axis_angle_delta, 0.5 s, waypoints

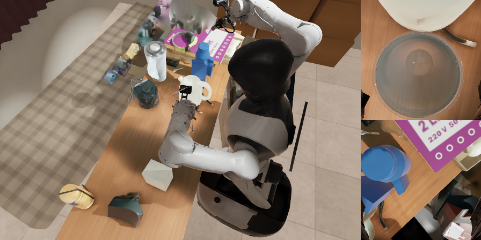R 370 -474 388, 48 -35 -80, -59 -81 1, 119. L 380 -63 108, 22 -60 -77, -94 -34 0, 120. Camera 89 596 1165, 23 -45 -86, -89 -45 0

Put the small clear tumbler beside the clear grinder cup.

right position: 0.0 0.0 0.0; rotation: 0.31 -0.90 0.31 0.1; gripper: 11.9
left position: 0.2 0.0 0.1; rotation: -0.60 -0.80 -0.02 0.2; gripper: 7.9
